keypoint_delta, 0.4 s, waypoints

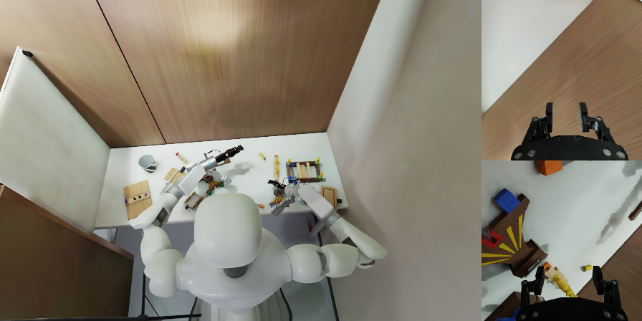R 149 1222 587, -42 74 52, -72 -62 30, 64. L -33 1068 726, 88 -11 45, -25 70 67, 33. Camera 1298, -2 85 52, 100 3 0

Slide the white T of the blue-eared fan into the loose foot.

R489505476576492521529544486 L476516510507556470516587461
